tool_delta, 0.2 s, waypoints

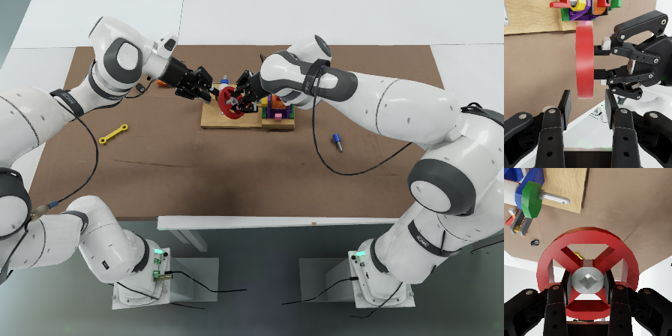R -77 824 617, -71 70 5, 12 19 -97, 38. L -139 769 602, 71 70 -6, 70 -72 -6, 39. Camera 1049, -2 91 42, 100 2 0

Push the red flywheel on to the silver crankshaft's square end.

R500501499500500500462 L506498522501501500499
